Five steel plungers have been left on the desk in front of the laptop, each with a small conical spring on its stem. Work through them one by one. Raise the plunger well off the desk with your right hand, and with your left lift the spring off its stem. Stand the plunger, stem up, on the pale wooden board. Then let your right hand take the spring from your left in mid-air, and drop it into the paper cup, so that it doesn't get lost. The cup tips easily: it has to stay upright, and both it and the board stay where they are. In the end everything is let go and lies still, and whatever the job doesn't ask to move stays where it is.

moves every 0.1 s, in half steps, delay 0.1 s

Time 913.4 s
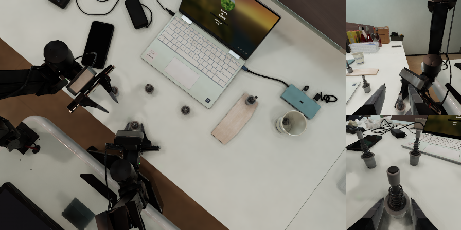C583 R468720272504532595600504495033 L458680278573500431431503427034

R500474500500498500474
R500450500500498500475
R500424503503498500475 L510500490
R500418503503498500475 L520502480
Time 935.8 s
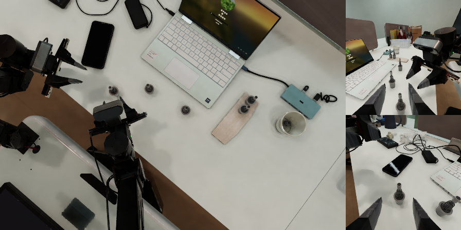C583 R453698289470532590595503531047 L437680301595499469469504405034

hold
hold
hold
hold
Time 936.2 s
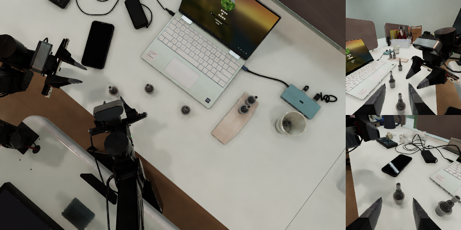C583 R453698289470532590595503530047 L437680301595499469469504405034

hold
R495522514
R491546524
R489560531
R488556534
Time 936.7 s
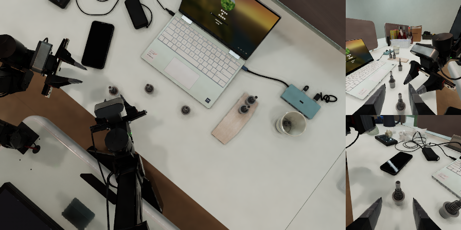C583 R452705292471533590595503530047 L437680301595499469469504405034

R488550534
R490548533
R491540527
R493532523
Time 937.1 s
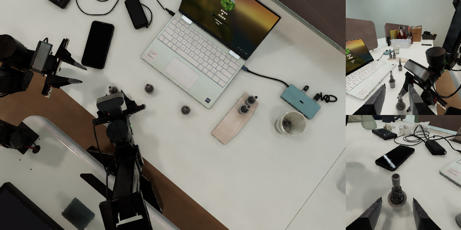C583 R450716298471533590595503530047 L437680301595499469469504405034

R493522518
R495516514
R498506507501500502492
R500502503501500502492
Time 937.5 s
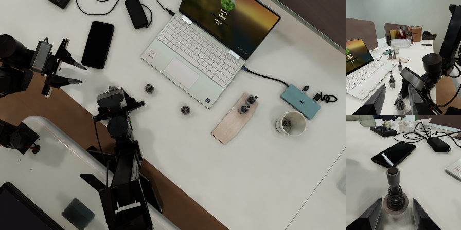C583 R449720301471532590595503530045 L437680301595499469469504405034

R500498500501500502460
R500500500500500500460
R500474500500500500474
R502448499500500500475
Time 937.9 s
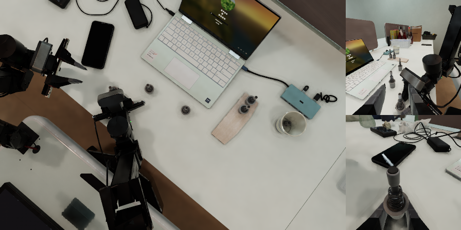C583 R449720301471532590595503530025 L437680301595499469469504405034

R500422500500500500475 L515500496
R500404503504500502475 L527500492
R500410503 L534500492
R498416501 L534498494
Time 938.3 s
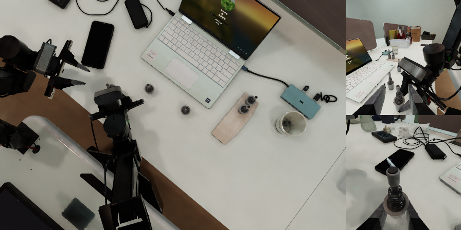C583 R449709301471533590595503530026 L440680299595499468468503405034

R498424501 L530498497
R497432502 L526498498
R497440502 L522500499
R498448501 L517500499
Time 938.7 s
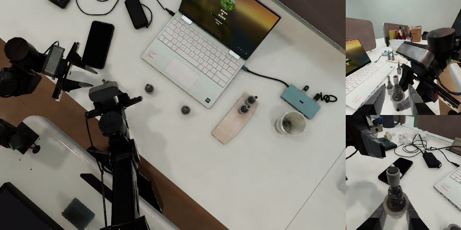C583 R449698301471534590595503530026 L445680298595499469469503405034

R498462501 L511500501
R497472502 L514500499
R497480502 L517500499
R497478502506500501490 L519500498
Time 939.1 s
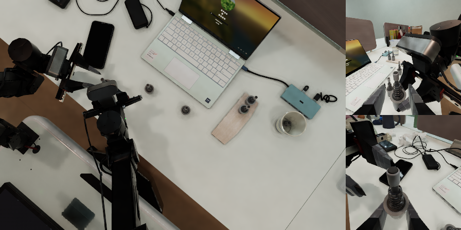C583 R449695300471534589595503530026 L447680297595499469469503405034

R497478502507500502490 L517500499
R497478502507500502490 L517500499
R498480504 L517500499
R498486504 L514498499
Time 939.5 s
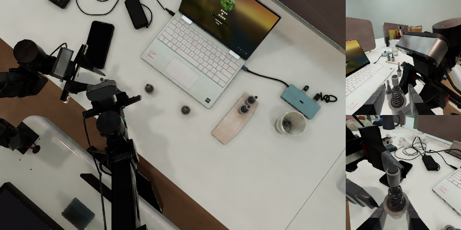C583 R449694301471533590595503530026 L450680296595499469469503405034

R498492501 L508498501
R498494501 L504500502
hold
hold
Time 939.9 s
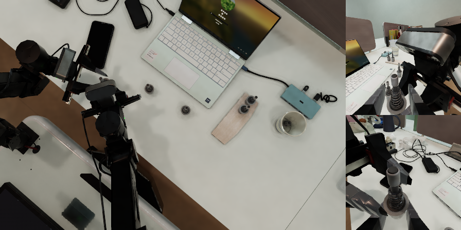C583 R449693301471532590595503530026 L451680296595500469469503405034

hold
L502498503501498502495
L501498504501498502495
L501498504
hold
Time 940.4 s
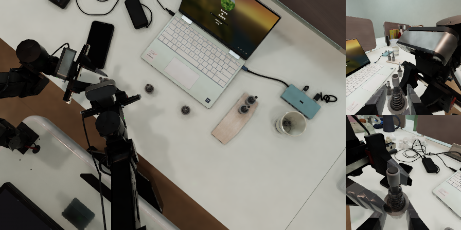C583 R449693301471532590595503530026 L452680296595500470470503405030

hold
hold
hold
L500500500500498500479
L500500500500498500479
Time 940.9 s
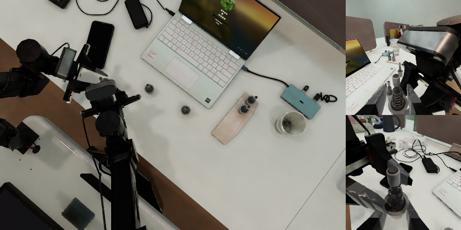C583 R449693301471532590595503530026 L452680297595500470470503405025

L500500500500500500488
L500500500500500500494
L500500500500500500495
L500500500500500500495
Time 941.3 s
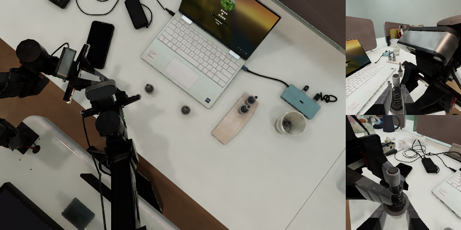C583 R449693301471532590595503530026 L452680297595500470470503405014

L500494500
L500488500
L500482500
L500480500
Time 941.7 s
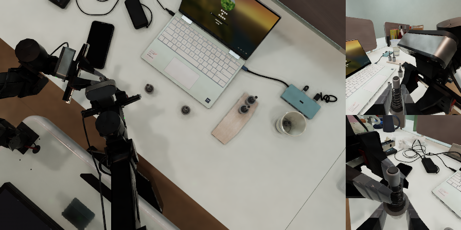C583 R449693301471532590595503530026 L452679297595500470470503405014

L500476500
L500474500
L500468500
L502462499
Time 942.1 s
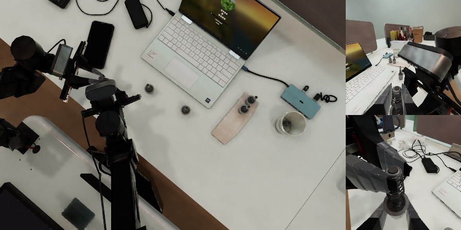C583 R449693301471532590595503530026 L452674297595500470470504405014

L502454499
L502452499
L479472506
L459492512
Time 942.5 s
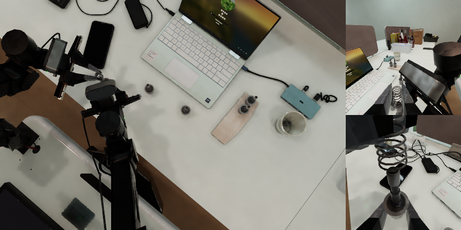C583 R449693301471532590595503530026 L451665297596500471471504404014

R528498494 L483504501
R556494487 L521506484
R575490483499506498490 L548506481
R578488483500510497490 L556504485
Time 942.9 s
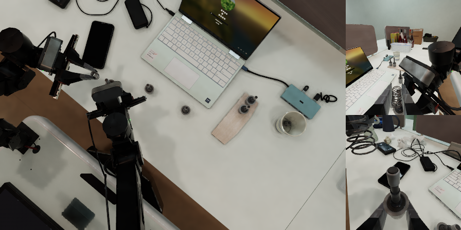C583 R455692300471532590596505529026 L450666297595501470470503405014

R573492480500510497490 L557500486
R570498479499508498490 L557500486
R573494480500510500490 L559500485
R574492481500510500490 L559500485
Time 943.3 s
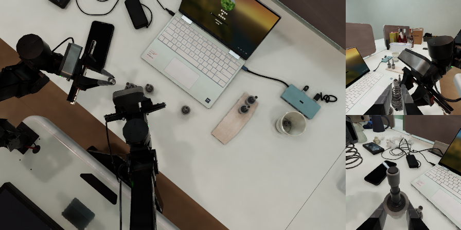C583 R470690296478532592598504522026 L461667293595501470470503405014

R574492481500510497490 L559500485
R571494481499508498490 L558498483
R570498479499508498490 L558498483500500497490
R571504478497510500490 L558498483
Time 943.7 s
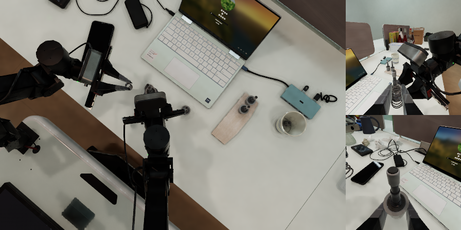C583 R484687293485531594599504514026 L472668290595501470470503405014

R570510477497510500490 L558500483
R570512477499510498490 L558498483
R570514477499508498490 L558498483
R569516478499508498490 L558498483
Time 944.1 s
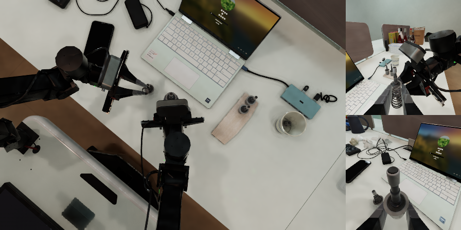C583 R499689289493532595600504506026 L483668287595501470470504405014

R567520476499508498490 L558500483
R565526476499508498490 L559500482499502498490
R563532477500508497490 L559500482
R563538477499510498490 L557500482
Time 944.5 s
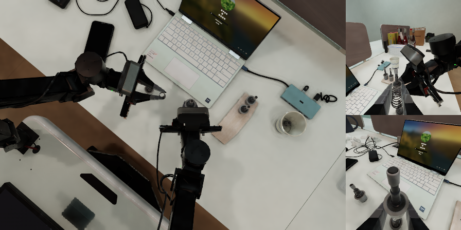C583 R513691285500531595600504499026 L495669284595501469469504405014

R562542475497510500490 L557502482
R562540475500510500490 L558502481
R562540475500508500490 L558502481
R560540477499508498490 L557502482
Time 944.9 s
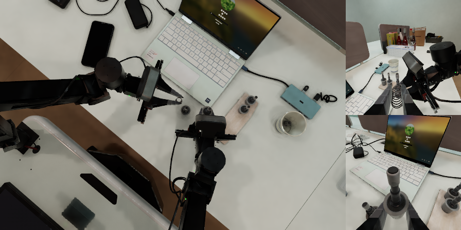C583 R526698280508532595599504491026 L506669280595501469469504405014

R561538478499508498490 L557502482
R560540477499508498490 L557502482
R536528485 L536502488
R531526491498504501490 L531500488
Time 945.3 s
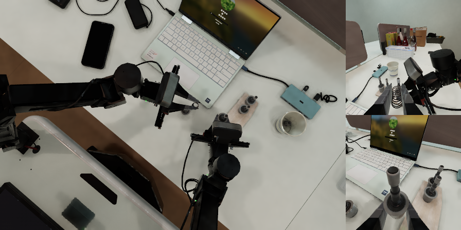C583 R537703277514531594599504484026 L515670277595501469469504405014

R531526494498504501490 L534498489
R537530492 L536500490
R525520493499504498490 L521502489
R514516502 L518500491
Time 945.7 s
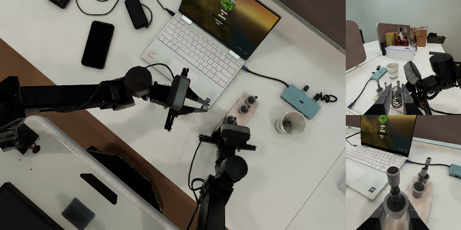C583 R545708275518532593598504480026 L522671275595501469469504405014

R515514506 L520496493
R515518506 L520498493
R514516505 L515498493
R511516504498500501490 L514498492
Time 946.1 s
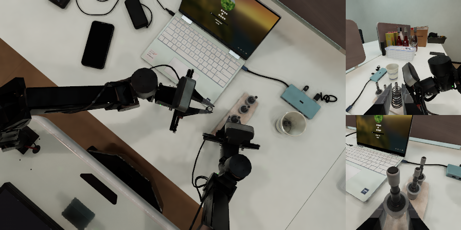C583 R548709276519531593598503479026 L525671275595501469469504405014

R510516503 L512496493
R510516503 L514498495
R511514501 L514498492
R506512501 L508498494
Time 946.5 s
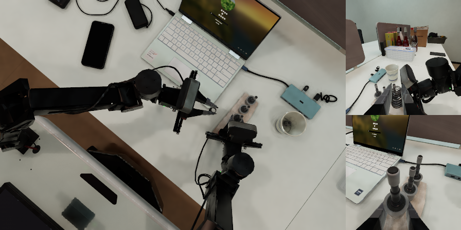C583 R550710277519531593598503478026 L527671274595501469469504405014

R500510500 L504498495
R496510498 L503496498
R496510498 L503496498
R496510498 L500496497
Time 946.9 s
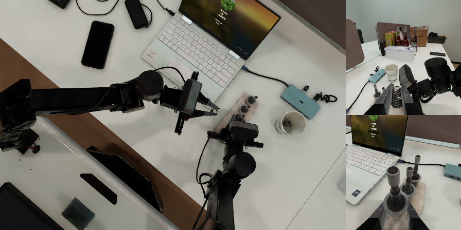C583 R551711277520531593598504478026 L528671274595501469469504405014

R496510498 L500496497
R496508498 L500496497
R497504500 L500496497
R499504498
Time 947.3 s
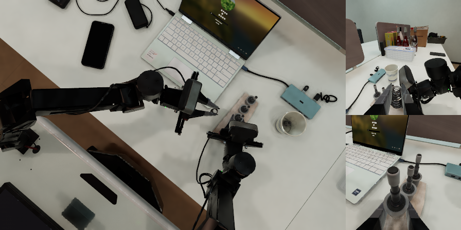C583 R551711277519531593598504479026 L528671273595501469469503405014

R499504498
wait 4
R502510503
R505520506
R505524506
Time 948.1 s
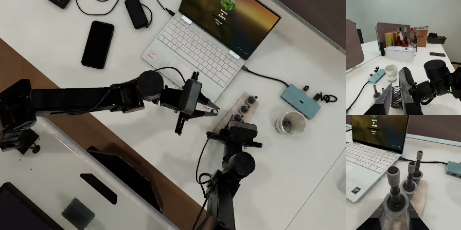C583 R551714277518532593598504479026 L528671273595501469469503405014

R505518506
R505510506
R504504505
R502500503 L512500496500502497490
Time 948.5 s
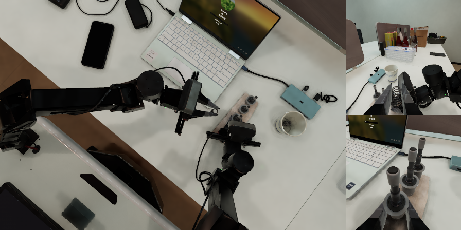C583 R551718278518533593598504479026 L528671273595501469469503405014

L525502493
R501500502500502500517 L530508490
R503500500500502500517 L531514488
R501482484500502500515 L533516490
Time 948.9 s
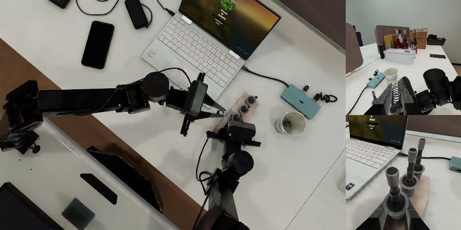C583 R551718278519531593598504479033 L532670272595498468468505405014

R496468468 L533518490
R492450460500498500500 L533518490
R492446460503492500500 L533516490
R490452467507480502500 L531518491
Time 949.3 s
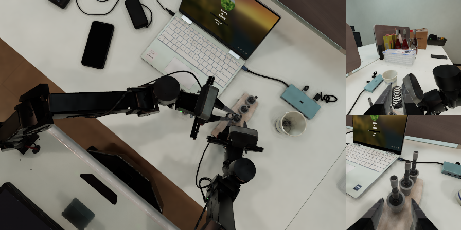C583 R551710273519529594598503480041 L539671270595498468468505405014

R492458473512470503500 L531520491
R489460479514464505500 L531522491
R489452483517462502500 L530522490
R489446489518462501500 L530522490
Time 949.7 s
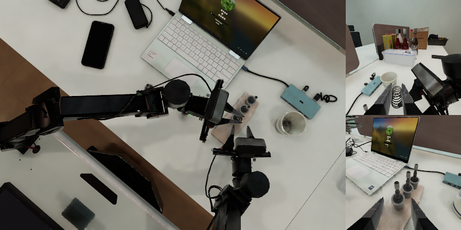C583 R550701269502521598600506497041 L545673268595498468468505405014

R488448491517462502500 L531522491
R486454498514464502500 L521518494
R486464501512470503500 L507516500
R487476503509476506500 L501510502
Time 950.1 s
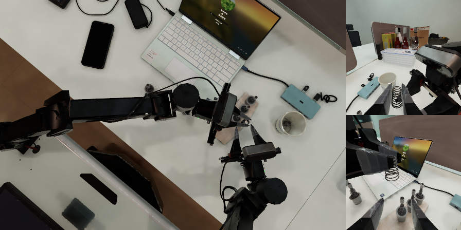C583 R549690268480509597598503520041 L549675266595499468468505405014

R493488500505486506500 L501508502
R495490504504488505500 L500506500
R495490506504490505500 L500508500
R493490508504488505500 L501508502
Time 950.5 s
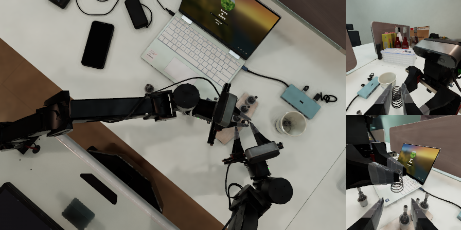C583 R547686269470504595595502530041 L549675266595499468468504405014

R493490508504488505500 L500506500
R493492508502490506500 L500504500
R493492508501490504500
R495496506501492504500
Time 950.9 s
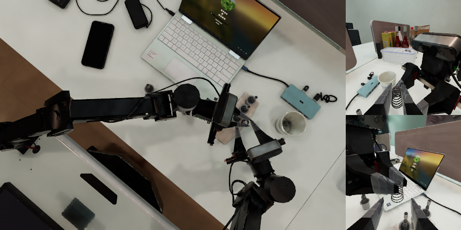C583 R547683270463500593593501537041 L549676266595500468468504405014

R498500504499496506500
R498504501
hold
R498504501
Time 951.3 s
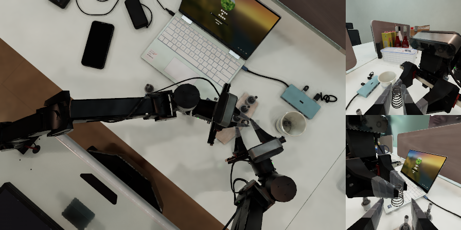C583 R546682271461499592592501539041 L549676266595500468468504405014

R500504503
R498504501
R500504500
hold
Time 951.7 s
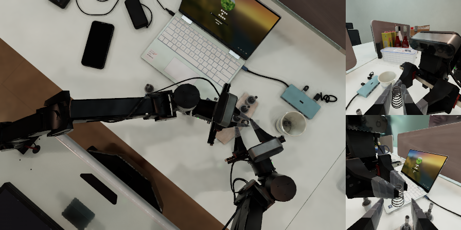C583 R546683271461499592592502539041 L549676266595500468468504405014

hold
hold
R500500503500500500488
R499496506500500500488
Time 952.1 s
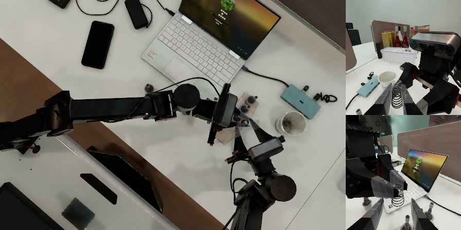C583 R546683271461499592592503539039 L549676266595500468468504405014

R499496506500500500473
R501496504502502499479
R501496502500502497489
R498496501500500497493
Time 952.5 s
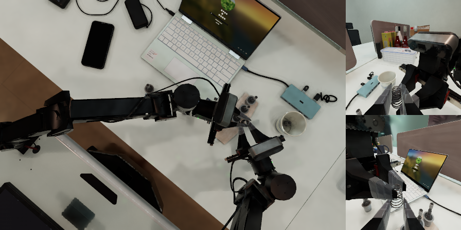C583 R546683272461499592592504539018 L549676266595500468468504405014

R498496501502500499493
R500494500502500499493
R498494501 L500498500500500500521
R498496501 L498500501500500500521
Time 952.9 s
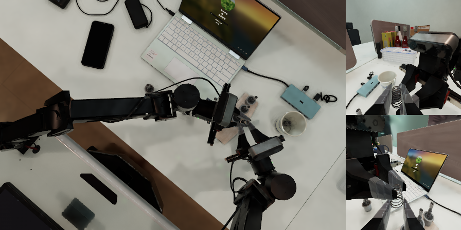C583 R546683272461500592592504539018 L549676266595500468468504405016

R514510492 L478496507500500500516
R531526484 L457490516
R554532489493506498490 L440478523500506497500
R569530495486512498490 L433472531501512494500
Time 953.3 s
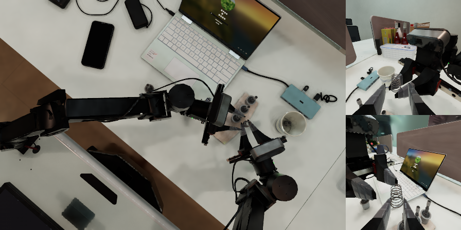C583 R549685271462500592592502538018 L544678267595503468468502405034

R577524502483516498490 L429484532501518494500
R578528503482520499490 L429492529501522494500
R578530503482520499490 L432494527502522496500
R577530502482520499490 L431496528502522496500
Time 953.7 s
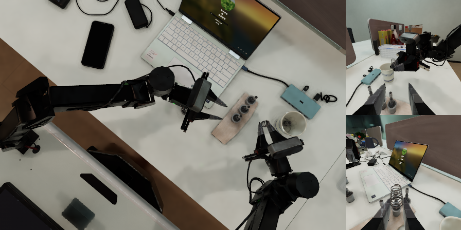C583 R564688271472509596596503528018 L531677274591501459459502409034

R577530502482520499490 L431498528502522496500
R577528502482520499490 L431502528502524496500
R572528502482518499490 L432504529503524498500
R568526501483516501490 L429504529503524498500
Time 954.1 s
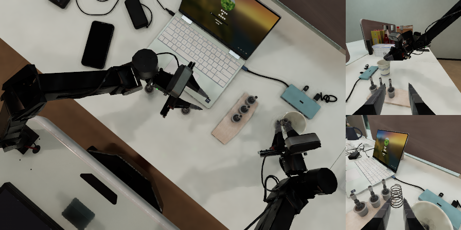C583 R579692272485519597599503515018 L519678281585501448448502415034

R563524500484516499490 L431506528502522499500
R549522498488512501490 L431506528500522497500
R536518498493506500490 L428506528500524497500
R529514498 L429506529502524499500
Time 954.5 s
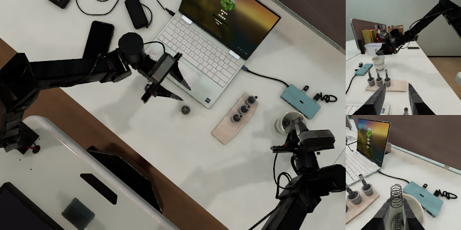C583 R590695272494527596600502505018 L507680287578500438438502422034

R517510499 L457502516502516499500
R506508498 L481500502502508499500
R499506498498500501530 L495500494
R499504498498500501530 L496498495
